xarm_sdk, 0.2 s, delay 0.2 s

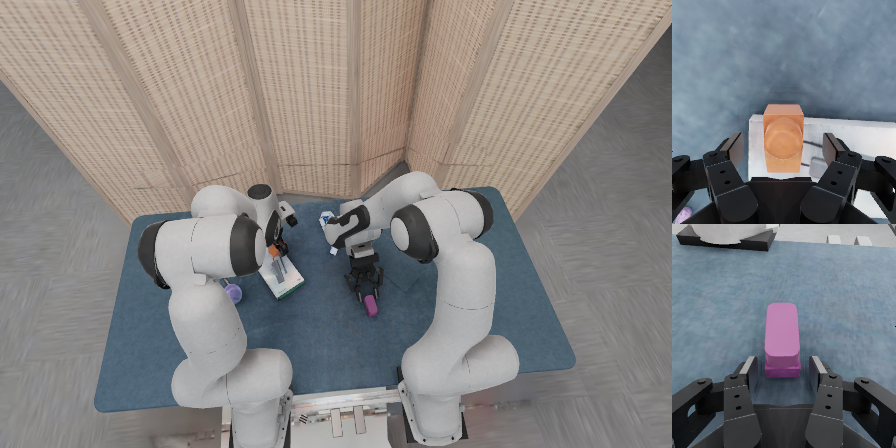R 293 -96 20, -75 -13 -64, -17 99 -1, 46. L 488 217 52, 0 0 -100, -81 -59 0, 70. Camera -147 21 1190, 53 -2 -85, -6 -100 -1
right.set_servo_cartesian([293.4, -96.0, 20.0, -179.5, -50.1, -170.6])
right.set_gripper_position(460)
left.set_servo_cartesian([488.0, 216.8, 52.0, -179.9, 0.2, -53.8])
left.set_gripper_position(698)

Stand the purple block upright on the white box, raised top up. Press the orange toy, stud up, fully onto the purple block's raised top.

right.set_servo_cartesian([293.5, -96.1, 20.0, -179.8, -50.0, -170.3])
right.set_gripper_position(418)
left.set_servo_cartesian([487.5, 216.9, 53.4, -179.8, 0.1, -53.7])
left.set_gripper_position(656)
